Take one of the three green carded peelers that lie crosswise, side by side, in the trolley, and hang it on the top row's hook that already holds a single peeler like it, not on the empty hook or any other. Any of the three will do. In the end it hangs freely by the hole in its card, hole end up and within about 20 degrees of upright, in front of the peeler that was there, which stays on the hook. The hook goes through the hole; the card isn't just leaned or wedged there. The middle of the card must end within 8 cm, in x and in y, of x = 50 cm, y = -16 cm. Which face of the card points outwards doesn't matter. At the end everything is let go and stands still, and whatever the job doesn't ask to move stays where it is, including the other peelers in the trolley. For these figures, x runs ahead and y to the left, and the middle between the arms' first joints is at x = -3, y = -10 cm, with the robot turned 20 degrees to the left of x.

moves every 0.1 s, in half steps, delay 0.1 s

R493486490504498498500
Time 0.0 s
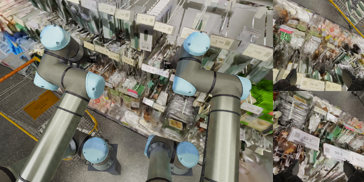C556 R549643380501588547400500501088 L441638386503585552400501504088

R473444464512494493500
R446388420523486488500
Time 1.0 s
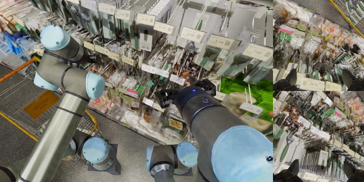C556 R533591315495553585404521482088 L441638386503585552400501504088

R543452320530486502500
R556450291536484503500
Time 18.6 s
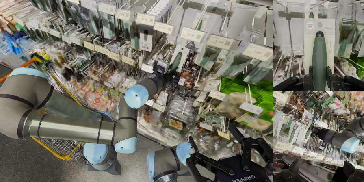C556 R542581278486533594405523478087 L548629372560528575578498438026

L527468488510484497490
L519474489508488497490
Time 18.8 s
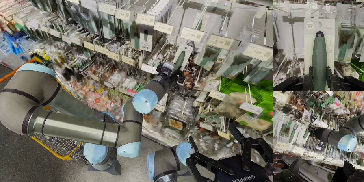C556 R542581278486533594405523478087 L551626371555525579582499443026

L511484491506494500490
L506492496
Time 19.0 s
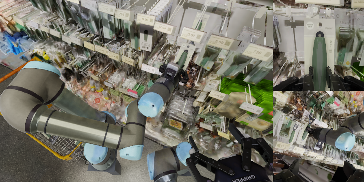C556 R542581278486533594405523478087 L553624370553523582584500446026

hold
hold
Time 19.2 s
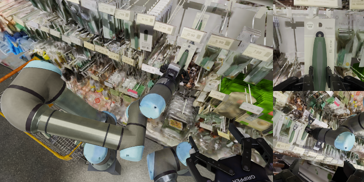C556 R542581278486533594405523478087 L553624370552523582584500447026

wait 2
L502490506
L505480512
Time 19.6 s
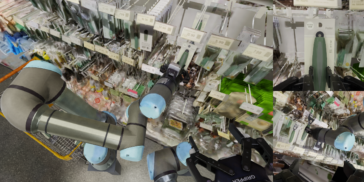C556 R542581278486533594405523478087 L554623370552523582584500446026

L505476516500502500490
L505476516
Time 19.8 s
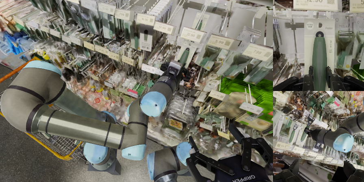C556 R542581278486533594405523478087 L554621371552523582584500446026

L507476516
L507480512
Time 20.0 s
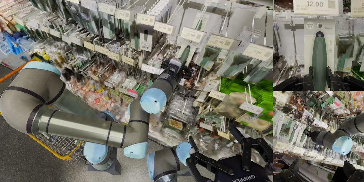C556 R542581278486533594405523478087 L555619372553523582584500446026

L505484510
L503486510
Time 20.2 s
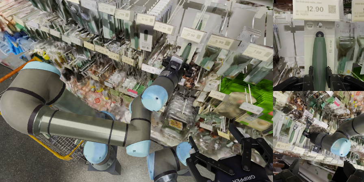C556 R542581278486533594405523478087 L555617373553523582584500446026

L505488512
L505492510
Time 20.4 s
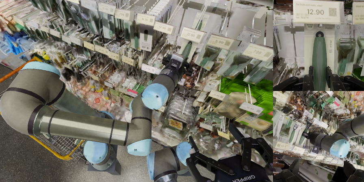C556 R542581278486533594405523478087 L556616374553523582584500446026

L505498508
L503500508
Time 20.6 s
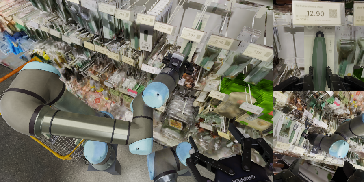C556 R542581278486533594405523478087 L556616375553523582584500446026

L503504508
L503504508
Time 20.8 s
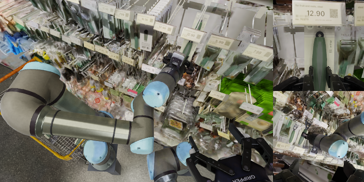C556 R542581278486533594405523478087 L556616376553523582584500446026

L505506508
L505506508
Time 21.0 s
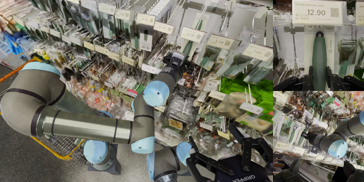C556 R542581278486533594405523478087 L557616376553523582584500446026

L505508510
L505508512
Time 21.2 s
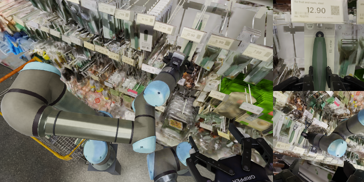C556 R542581278486533594405523478087 L557617377553523582584500446026

L507508516
L507506517
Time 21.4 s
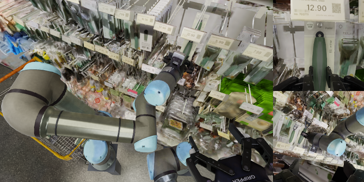C556 R542581278486533594405523478087 L558617378553523582584500446026

L510502521
L512502525502500498490
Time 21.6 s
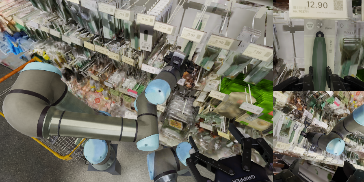C556 R542581278486533594405523478087 L558618380553523582584500446026

L512500521
L512502523504498498490
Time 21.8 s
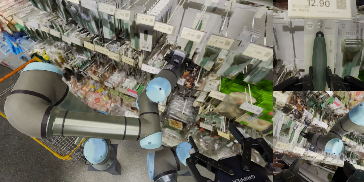C556 R542581278486533594405523478087 L560618382553522582584500446026

L512500525504496498490
L514502529504496498490
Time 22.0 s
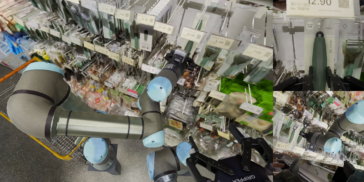C556 R542581278486533594405523478087 L561618384552521583584500446026

L512500523504498498490
L512502521506498496490
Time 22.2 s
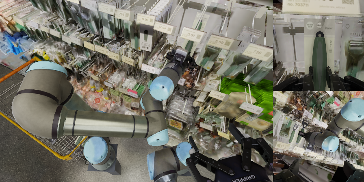C556 R542581278486533594405523478087 L562618386552519583585500447026

L511502519506496496490
L511502519506496496490
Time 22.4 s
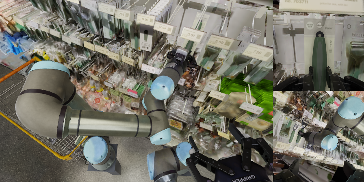C556 R542581278486533594405523478087 L563619388551517584585500448026

L509500517506496498490
L507500517506496498490
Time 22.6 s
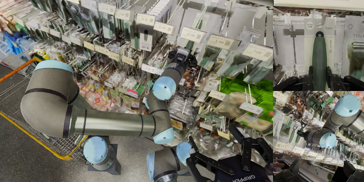C556 R542581278486533593405523478087 L564619390550515585586500449026

L507500516506496498490
L505500514504498498490
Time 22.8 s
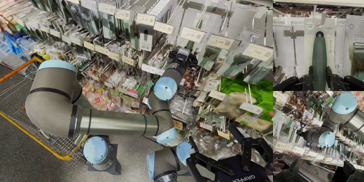C556 R542581278486533593405523478087 L565619391549513586587500450026

L505502512504498498490
L505500512504498498490
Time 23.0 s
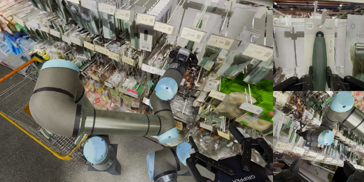C556 R542581278486533593405523478087 L566619392549511586587500451026

L505502510504498498490
L503500510504498498490
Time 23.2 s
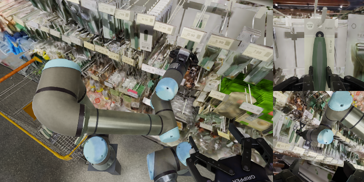C556 R542581278486533593405523478087 L566619393549510587587500451026

L503502508504498498490
L503500508
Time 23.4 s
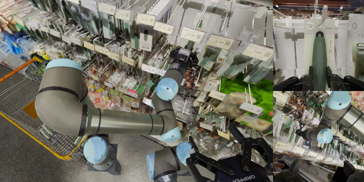C556 R542581278486533593405523478087 L566619394548509587588500452026

L503500508504498498490
L502500506
